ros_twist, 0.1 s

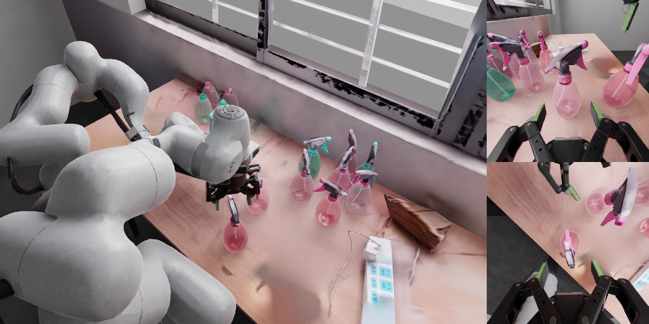R 290 -173 206, 0 0 -100, 81 -59 0, 87. L 437 -82 102, 11 -93 -34, -99 -12 0, 88. Camera -140 -617 1049, 50 47 -73, 69 -73 0

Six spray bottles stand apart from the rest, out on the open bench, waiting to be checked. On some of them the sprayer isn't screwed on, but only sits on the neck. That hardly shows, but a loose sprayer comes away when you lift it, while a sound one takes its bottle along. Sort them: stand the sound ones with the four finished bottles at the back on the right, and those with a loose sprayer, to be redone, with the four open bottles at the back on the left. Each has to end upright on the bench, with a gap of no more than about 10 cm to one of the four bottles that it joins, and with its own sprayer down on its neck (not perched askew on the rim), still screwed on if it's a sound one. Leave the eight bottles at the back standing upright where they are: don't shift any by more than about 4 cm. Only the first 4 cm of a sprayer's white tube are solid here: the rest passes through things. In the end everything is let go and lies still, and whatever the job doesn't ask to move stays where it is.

right_twist: {linear: {x: -0.001, y: 0.000, z: -0.009}, angular: {x: 0.00, y: 0.00, z: 0.00}}
right_gripper: {position: 0.087}
left_twist: {linear: {x: 0.015, y: -0.118, z: -0.046}, angular: {x: 0.00, y: 0.00, z: 0.00}}
left_gripper: {position: 0.088}
